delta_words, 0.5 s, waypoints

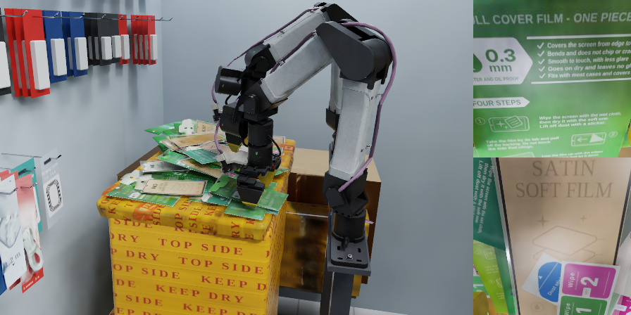R 12 444 1145, -19 98 -9, 36 15 92, 87. L 56 487 932, 1 100 8, 36 -7 93, 94. Camera 513, 0 39 92, 100 0 0

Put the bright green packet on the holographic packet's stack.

R right 3 down 19 near 1 tipaway 1 cw 1 tipright 4 open 1 L left 2 up 3 away 1 tipleft 1 open 1
